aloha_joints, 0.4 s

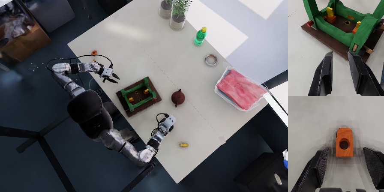R joints -38 -75 56 2 93 28 -12, 321 -247 12, 60 8 -80, 12 -99 -1, 53. L joints 24 85 1 -24 -55 1 -37, 219 148 101, 43 -76 -49, -87 -50 0, 23. Camera 107 -282 1257, 15 21 -97, 79 -61 -1
[0.411, 1.491, 0.020, -0.421, -0.965, 0.018, -0.641, 0.28, -0.665, -1.310, 0.981, 0.040, 1.621, 0.482, -0.211, 0.65]

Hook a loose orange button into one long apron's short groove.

[0.411, 1.491, 0.020, -0.421, -0.965, 0.018, -0.641, 0.28, -0.662, -1.299, 0.971, 0.041, 1.612, 0.490, -0.217, 0.65]
